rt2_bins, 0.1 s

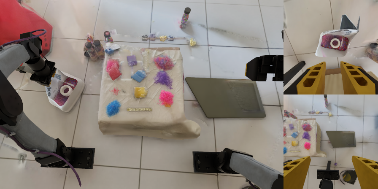R 270 -346 540, 45 3 -89, 3 -100 -3, 93. L 340 450 257, -3 18 -98, 98 -18 -7, 30. Camera 47 6 962, 31 1 -95, 3 -100 0

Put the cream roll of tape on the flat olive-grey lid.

0 128 128 128 128 128 128 0 128 128 125 127 128 131 173
